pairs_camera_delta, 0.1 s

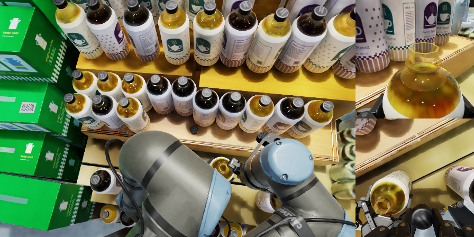R 196 172 678, 6 33 94, 83 50 -23, 30. L 155 170 805, 72 -51 47, 67 69 -28, 87. Camera 966, -7 -32 -95

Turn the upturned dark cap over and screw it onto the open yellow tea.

R: position x=+0 y=+1 z=+1 rotation rx=+0.5 ry=+0.2 rz=-0.6 grip=-30 | L: position x=+0 y=+2 z=+4 rotation rx=-0.4 ry=+0.0 rz=+0.0 grip=-40
